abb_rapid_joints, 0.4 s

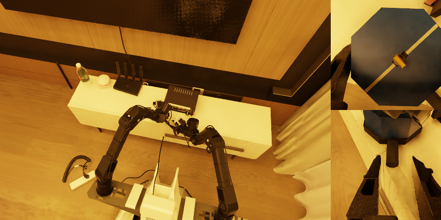R joints 33 133 -76 -50 24 -27, 441 55 31, 42 84 -35, 89 -45 -1, 31. L joints -31 120 -89 3 38 -32, 489 150 33, 56 18 -81, 32 -95 1, 89. Camera -202 -51 1320, 49 12 -86, 24 -97 1
T_ROB_R: MoveAbsJ [33.0,132.5,-76.3,-49.7,23.8,-27.0], vmax, fine, tool0;
T_ROB_R: g_MoveTo 30.8;
T_ROB_L: MoveAbsJ [-31.3,119.6,-88.6,2.7,38.0,-31.8], vmax, fine, tool0;
T_ROB_L: g_MoveTo 88.9;

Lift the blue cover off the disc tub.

T_ROB_R: MoveAbsJ [34.0,136.3,-81.5,-48.5,22.5,-26.6], vmax, fine, tool0;
T_ROB_R: g_MoveTo 32.0;
T_ROB_L: g_MoveTo 48.1;
